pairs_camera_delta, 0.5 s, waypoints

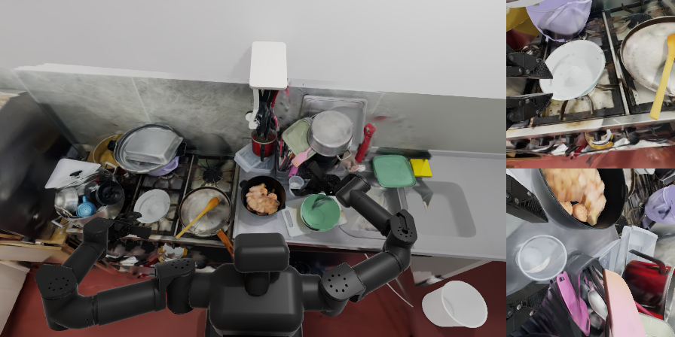R 214 71 1424, -60 2 80, 57 -69 44, 91. L -526 231 1310, 1 2 100, -23 97 -2, 24. Camera 1321, 1 -54 -84

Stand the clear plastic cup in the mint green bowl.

R: position x=-5 y=+2 z=+13 rotation rx=-0.2 ry=+0.3 rz=+0.2 grip=-8 | L: position x=+0 y=+0 z=+0 grip=+1
